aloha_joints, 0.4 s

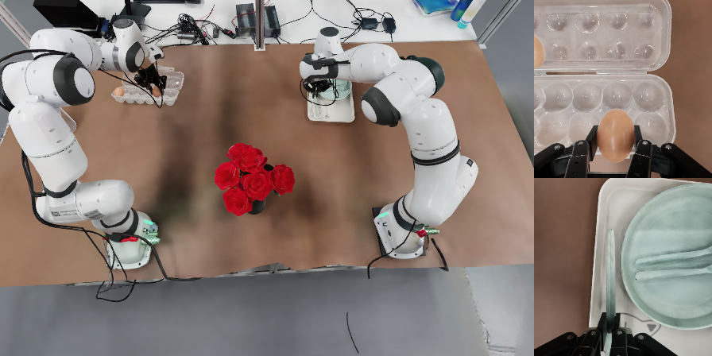R joints 44 41 -23 -97 20 134 12, 616 -253 48, 0 -1 -100, 1 -100 1, 11. L joints 6 28 -12 -110 8 136 -3, 621 479 90, -1 -1 -100, -11 -99 1, 43. Camera -301 24 1160, 40 -3 -91, -4 -100 1
[0.106, 0.486, -0.209, -1.926, 0.139, 2.377, -0.055, 0.49, 0.768, 0.723, -0.401, -1.694, 0.346, 2.343, 0.205, 0.13]

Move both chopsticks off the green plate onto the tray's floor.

[0.098, 0.505, -0.199, -1.938, 0.158, 2.421, -0.067, 0.49, 0.746, 0.768, -0.379, -1.672, 0.371, 2.370, 0.202, 0.00]
